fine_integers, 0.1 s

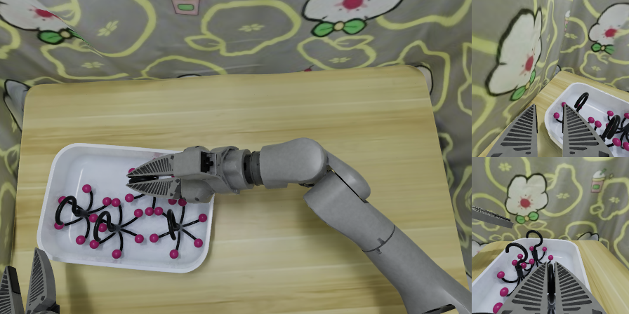R 480 173 129, 3 92 -39, 100 -3 0, 11. L 333 359 154, 78 38 -51, 48 -87 9, 50. Camera 365 -17 777, 23 -1 -97, -5 -100 0
47966,17345,12941,-15274,-14800,-10124,1072,33314,35916,15366,-24841,-7093,-14580,4973

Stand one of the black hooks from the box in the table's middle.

47967,17372,12915,-15276,-14811,-10123,0,33315,35912,15365,-24843,-7087,-14574,5090
